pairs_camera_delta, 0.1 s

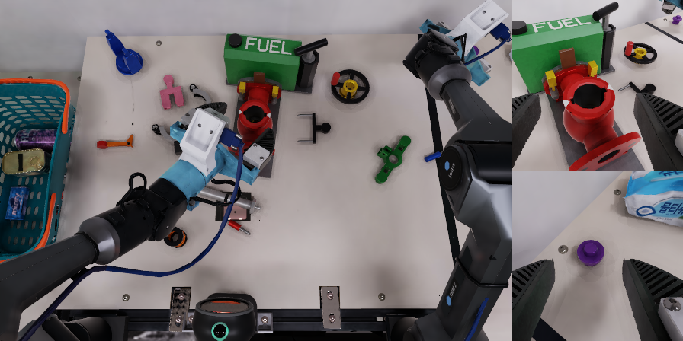R 444 -253 756, 66 -28 70, 59 77 -24, 59. L -23 -85 641, 51 -61 60, 84 51 -20, 85. Camera 709, -1 -28 -96

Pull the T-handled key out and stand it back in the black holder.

R: position x=+0 y=+0 z=+0 grip=-1 | L: position x=+7 y=+6 z=-10 rotation rx=-2.0 ry=+1.3 rz=+1.3 grip=+1
